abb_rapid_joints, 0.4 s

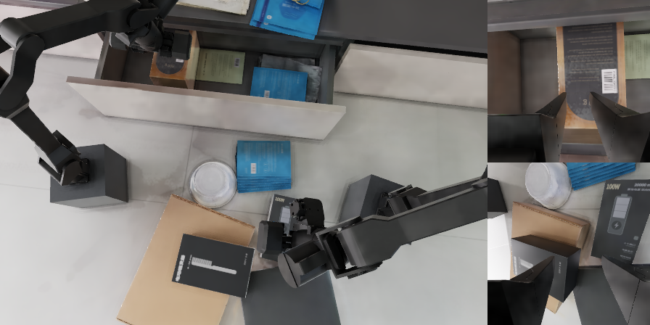R joints 43 79 49 -39 15 115, -102 -124 251, 6 43 -90, 3 -90 -43, 49. L joints 43 102 74 -47 -14 -30, 337 237 243, 32 8 -94, -1 -100 -9, 24. Camera -114 -33 970, 23 2 -97, 11 -99 1
T_ROB_R: MoveAbsJ [42.6,79.3,49.2,-39.0,15.2,114.5], vmax, fine, tool0;
T_ROB_R: g_MoveTo 49.2;
T_ROB_L: MoveAbsJ [42.9,102.3,73.5,-47.4,-14.0,-30.1], vmax, fine, tool0;
T_ROB_L: g_MoveTo 24.2;

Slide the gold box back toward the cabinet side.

T_ROB_R: g_MoveTo 50.5;
T_ROB_L: MoveAbsJ [35.9,107.0,69.3,-24.8,-21.9,-16.9], vmax, fine, tool0;
T_ROB_L: g_MoveTo 28.0;
